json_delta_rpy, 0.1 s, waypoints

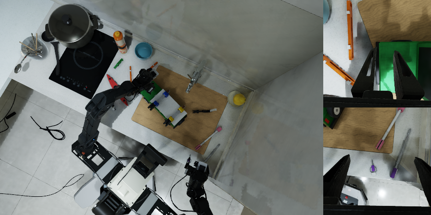R 296 -202 200, 66 24 -71, 34 -94 -1, 92. L 479 288 129, 56 -2 -83, -14 -99 -6, 22. Camera 237 8 1458, 12 10 -99, 65 -76 1

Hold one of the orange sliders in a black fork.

{"right": {"position": {"x": 0.0, "y": 0.1, "z": -0.1}, "rotation": {"roll": 0.2, "pitch": -0.2, "yaw": 0.1}, "grip": 1.00}, "left": {"position": {"x": 10.1, "y": 18.6, "z": -13.1}, "rotation": {"roll": 0.6, "pitch": -3.0, "yaw": -0.6}, "grip": 0.26}}
